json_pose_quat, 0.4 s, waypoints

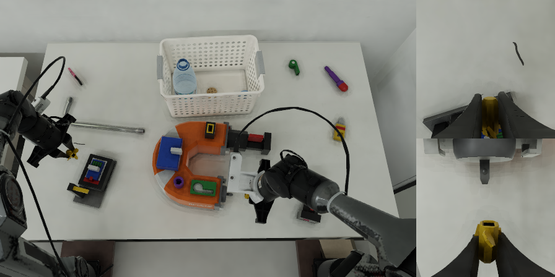R 182 -121 54, 6 12 -99, 99 -16 4, 13. L 301 354 59, -5 -17 -98, 83 -56 5, 13. Camera 2 5 856, 39 -1 -92, -1 -100 1
{"right": {"position": [0.182, -0.121, 0.054], "rotation": [0.024, -0.758, -0.649, -0.061], "gripper": 0.013}, "left": {"position": [0.301, 0.354, 0.059], "rotation": [0.061, 0.880, 0.466, -0.062], "gripper": 0.013}}

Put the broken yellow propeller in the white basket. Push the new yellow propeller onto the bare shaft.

{"right": {"position": [0.228, -0.112, 0.161], "rotation": [0.050, -0.814, -0.534, -0.221], "gripper": 0.000}, "left": {"position": [0.296, 0.321, 0.104], "rotation": [0.036, 0.966, 0.256, 0.026], "gripper": 0.000}}
